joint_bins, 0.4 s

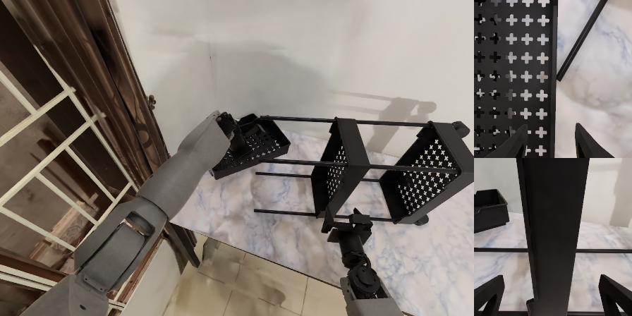R joints 28 -5 1 110 -5 -1 -8, 476 -254 158, 98 -10 -16, -10 -99 0, 80. L joints 41 17 -45 -63 -16 45 61, 708 34 145, 15 -36 -92, -92 -40 0, 41. Torso joints -205. Base. Head 0 52. Camera 162 59 833, 62 1 -79, -1 -100 -2

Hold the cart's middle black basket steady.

126 128 128 126 128 128 128 226 129 127 129 129 129 127 126 120 128 128 128 128 128 128
